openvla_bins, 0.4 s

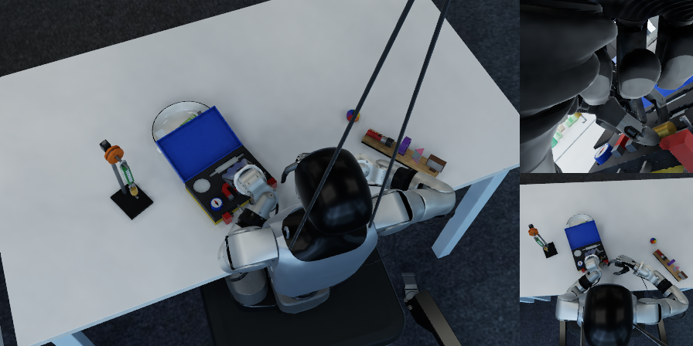R 79 33 1359, -61 78 -15, -78 -62 -4, 42, tips -38 68 132, -37 123 131, -32 75 77, -47 78 73, -57 80 60. L -13 20 1452, 51 31 80, -60 -54 59, 15, tips 14 81 129, 12 110 128, 14 82 77, 29 84 75, 42 84 66. Camera 1305, 0 -51 -86

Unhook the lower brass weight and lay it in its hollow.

128 128 128 128 128 128 137 128 128 128 128 128 128 128 128 128 128 128 128 128 128 128 128 127 125 128 128 128 91 127 125 129 127 132 129 128 128 128 128 128 128 128 128 128
